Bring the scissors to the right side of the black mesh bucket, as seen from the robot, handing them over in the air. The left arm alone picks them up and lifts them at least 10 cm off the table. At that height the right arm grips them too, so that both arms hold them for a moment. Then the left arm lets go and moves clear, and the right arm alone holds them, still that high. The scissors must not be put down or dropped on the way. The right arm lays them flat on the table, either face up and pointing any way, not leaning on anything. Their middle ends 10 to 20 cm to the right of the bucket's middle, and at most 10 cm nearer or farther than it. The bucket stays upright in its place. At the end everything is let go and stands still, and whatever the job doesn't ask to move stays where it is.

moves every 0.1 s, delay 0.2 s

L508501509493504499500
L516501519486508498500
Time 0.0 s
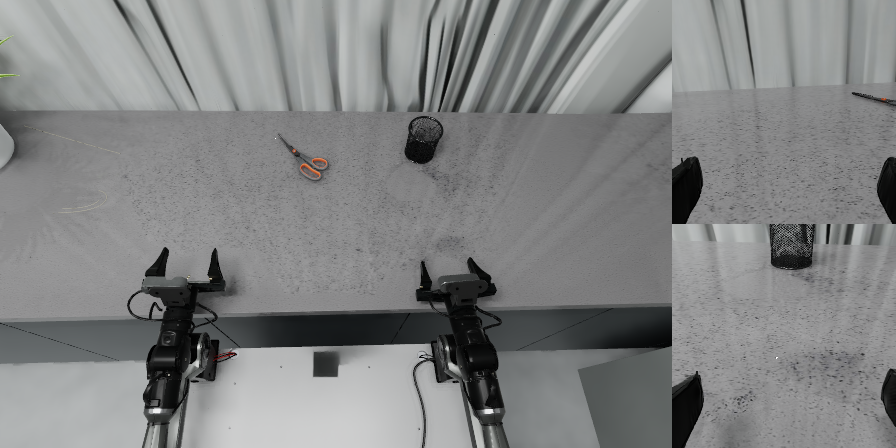C562 R563706338495525597600497506099 L419695341500498600600505500099

L525497528482512497500
L529485533484512495500
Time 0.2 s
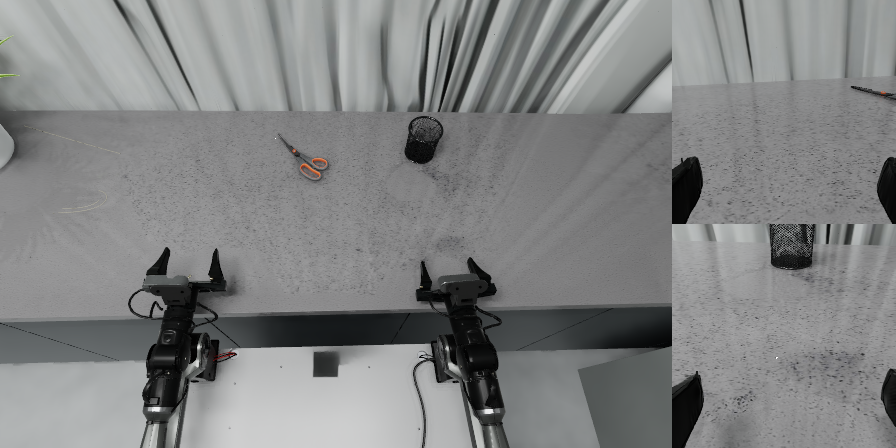C562 R563706338495525597600497506099 L421700343503508600600505496099

L522481527491508495500
L523483529492506495500
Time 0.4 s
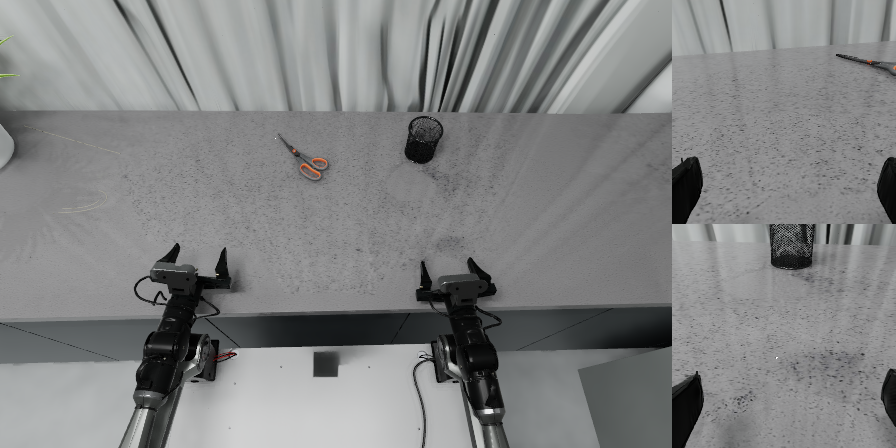C562 R563706338495525597600497506099 L425700347511521597599504488099

L525484532490506495500
L528484535490506495500
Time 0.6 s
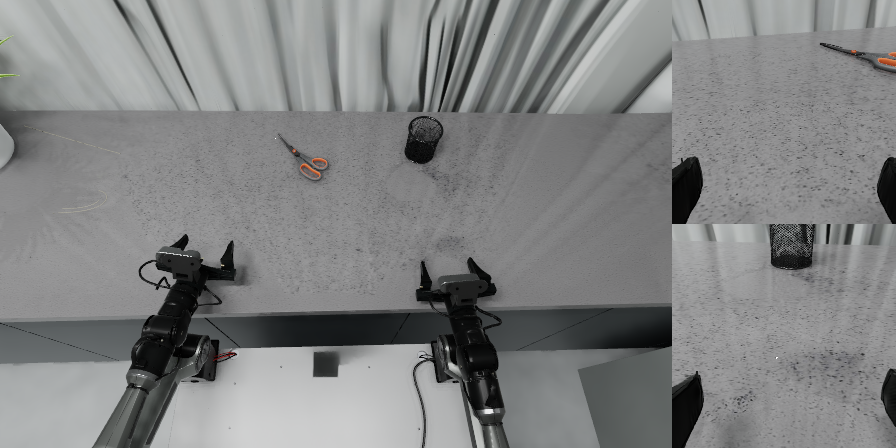C562 R563706338495525597600497506099 L428700350514527595599502485099

L530484536490505496500
L531489536488503496500
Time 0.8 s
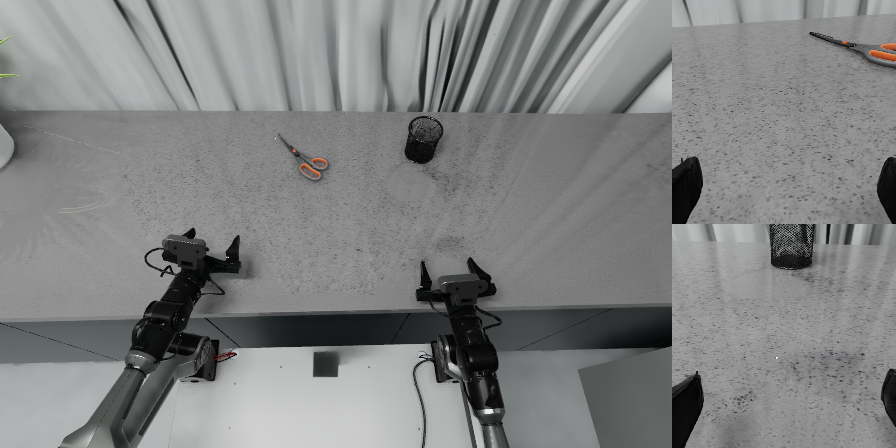C562 R563706338495525597600497506099 L432699355518534592598499481099

L533491536487502497500
L525490527491501498500
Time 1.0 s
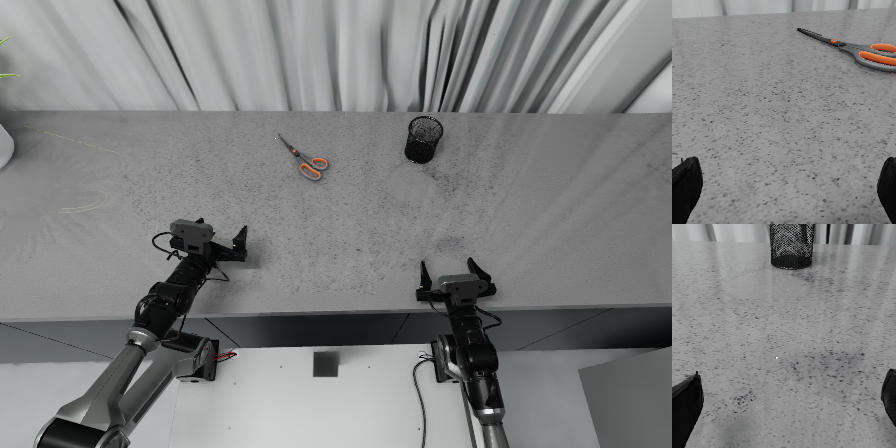C562 R563706338495525597600497506099 L437699361522541588598495479099

L525491527492498500500
L526491528491495501500
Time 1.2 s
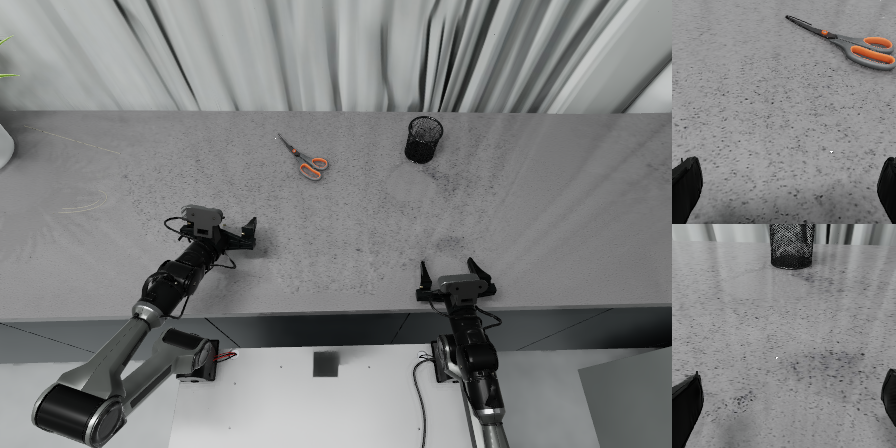C562 R563706338495525597600497506099 L442700366523549584597493478099

L530490533490493501500
L521489526493494501500
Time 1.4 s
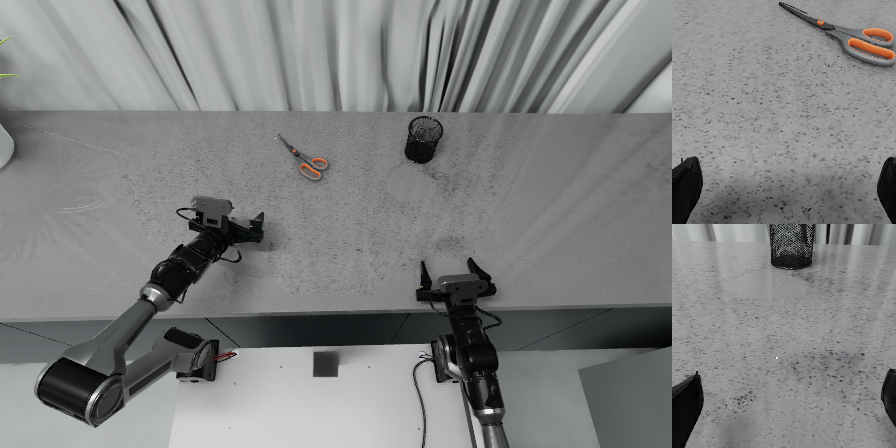C562 R563706338495525597600497506099 L446701369521555581598492479099

L521489524494493501500
L522490525494491502500
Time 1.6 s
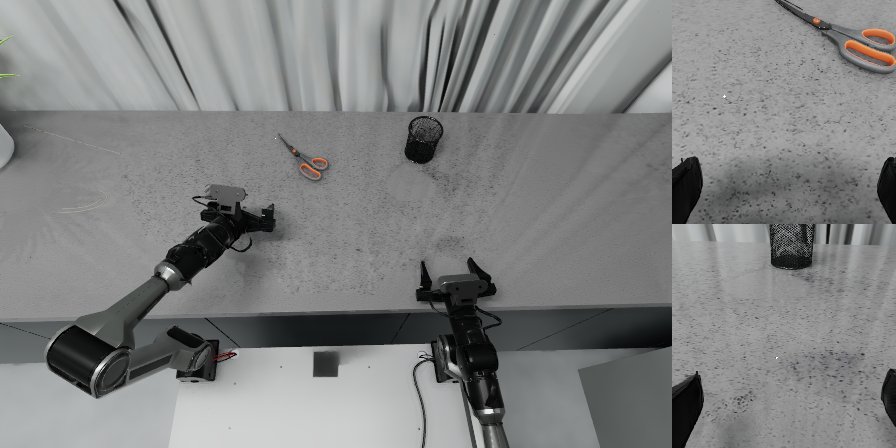C562 R563706338495525597600498506099 L451701375519560578598491483099

L527489528493489502500
L518487522496491503500
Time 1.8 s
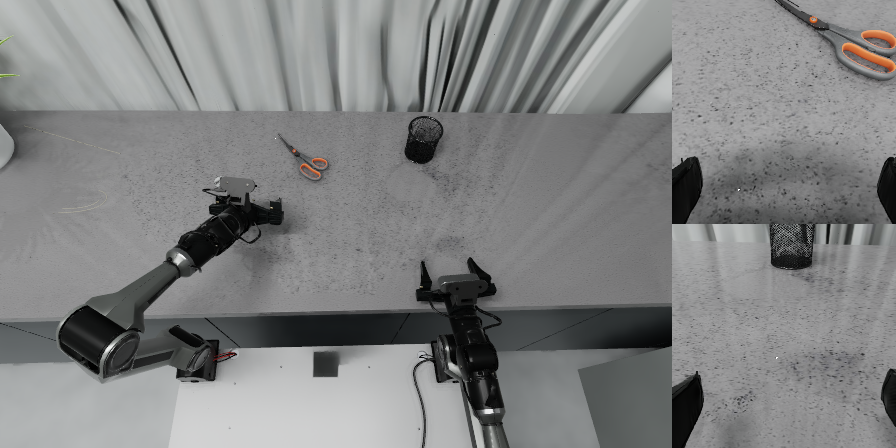C562 R563706338495525597600498506099 L455702378516564575599491486099

L518485521498490504500
L520484522499489504500
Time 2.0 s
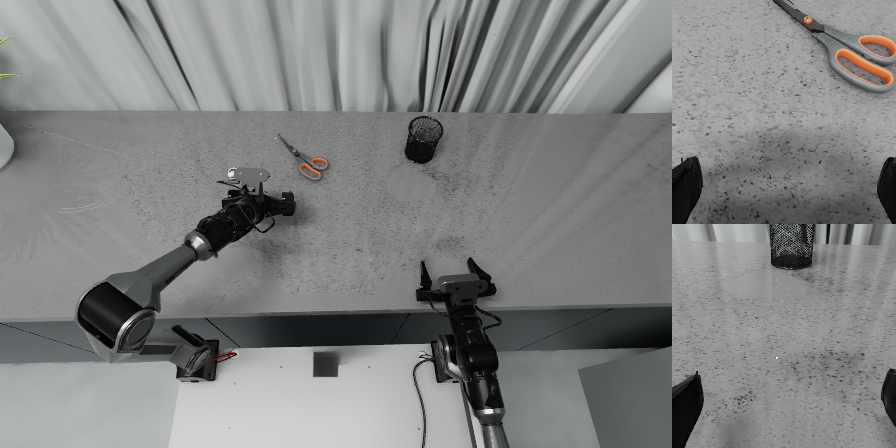C562 R563706338495525597600498506099 L461703383512567573599492491099

L524483526499487504500
L516481520500490503500
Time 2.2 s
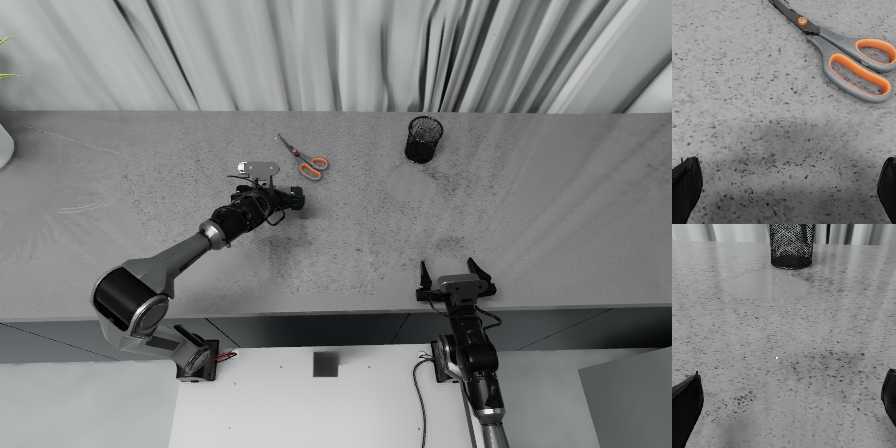C562 R563706338495525597600498506099 L465704386508570571600493496099

L515479519502490503500
L517477521503489503500
